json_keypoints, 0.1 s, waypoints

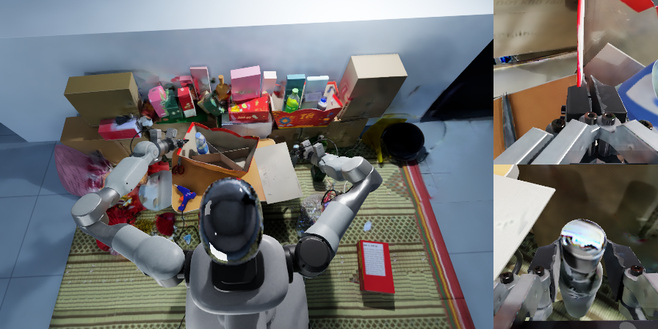R 669 -325 280, 70 40 -59, 49 -87 0, 32. L 675 272 407, 60 -44 -67, -33 -90 29, 3. Camera -105 -35 1599, 46 0 -89, -5 -100 -2
{"right": {"points": [584.8, -372.3, 351.0, 656.1, -302.1, 279.9, 681.6, -347.3, 279.8]}, "left": {"points": [603.4, 324.8, 487.6, 670.9, 261.5, 410.4, 678.6, 282.2, 403.7]}}

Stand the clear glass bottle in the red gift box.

{"right": {"points": [590.6, -371.5, 425.4, 671.8, -315.0, 356.7, 681.6, -332.5, 356.8]}, "left": {"points": [603.7, 324.6, 488.1, 671.9, 262.4, 410.9, 678.6, 280.2, 404.9]}}
